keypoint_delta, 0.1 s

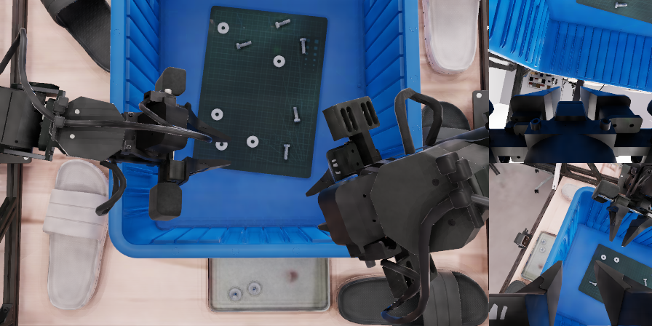R 71 481 -15, -58 78 -21, -35 -1 94, 31. L -43 615 56, 90 43 -8, 0 18 98, 28. Camera 861, -2 100 6, 100 2 0

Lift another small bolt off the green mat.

R500500500501500496498500505 L503499501498503505499502496
